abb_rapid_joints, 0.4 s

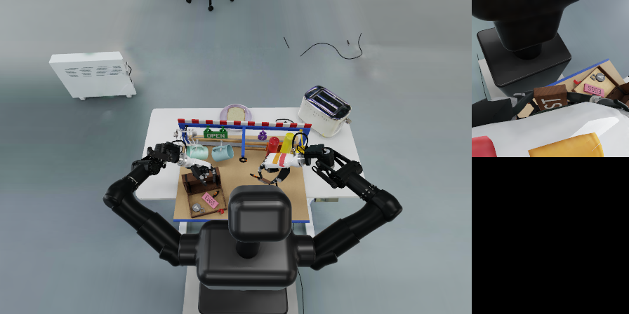R joints 117 -58 -18 99 -62 25 33, 291 -83 334, -56 40 -72, 43 89 16, 38, tips -45 115 189, -51 179 199, -51 123 149, -71 125 142, -93 128 136. L joints -106 54 26 -85 34 -51 -11, 303 157 268, -75 -62 -23, 58 -44 -69, 60, tips -1 124 174, 2 205 183, 17 140 131, 32 150 122, 53 158 115. Camera -172 33 1299, 51 1 -86, 3 -100 0
T_ROB_R: MoveAbsJ [116.5,-58.4,-18.5,99.0,-62.4,25.5,33.0], vmax, fine, tool0;
T_ROB_R: g_MoveTo 37.7;
T_ROB_R: Set_thumb [-44.6,114.8,188.6];
T_ROB_R: Set_index [-51.1,179.4,198.9];
T_ROB_R: Set_middle [-51.1,123.1,148.6];
T_ROB_R: Set_ring [-71.4,124.5,142.0];
T_ROB_R: Set_little [-92.7,128.1,135.8];
T_ROB_L: MoveAbsJ [-106.3,54.4,25.9,-85.2,34.3,-50.8,-10.8], vmax, fine, tool0;
T_ROB_L: g_MoveTo 60.1;
T_ROB_L: Set_thumb [-0.9,124.1,173.5];
T_ROB_L: Set_index [1.7,204.8,182.9];
T_ROB_L: Set_middle [16.6,140.1,131.2];
T_ROB_L: Set_ring [31.9,149.5,121.6];
T_ROB_L: Set_little [52.6,158.4,115.1];

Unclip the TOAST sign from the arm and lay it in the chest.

T_ROB_R: MoveAbsJ [116.4,-58.5,-18.5,99.0,-62.5,25.3,32.8], vmax, fine, tool0;
T_ROB_R: g_MoveTo 0.0;
T_ROB_R: Set_thumb [-44.7,114.3,188.7];
T_ROB_R: Set_index [-51.0,179.6,198.9];
T_ROB_L: MoveAbsJ [-105.1,51.5,32.6,-87.1,15.4,-48.8,-6.8], vmax, fine, tool0;
T_ROB_L: g_MoveTo 64.5;
T_ROB_L: Set_thumb [-0.9,124.8,173.4];
T_ROB_L: Set_index [1.8,204.5,182.9];
T_ROB_L: Set_little [52.5,158.4,115.1];
